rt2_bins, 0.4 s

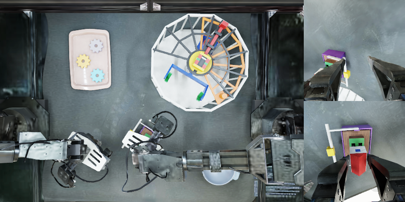R -57 13 97, 1 0 -100, -55 -84 0, 30. L -73 155 92, -22 -31 -93, 50 78 -38, 44. Camera 113 0 897, -3 -1 -100, 0 -100 1

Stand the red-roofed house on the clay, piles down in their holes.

0 128 127 120 125 129 128 174 128 128 128 128 128 128 75
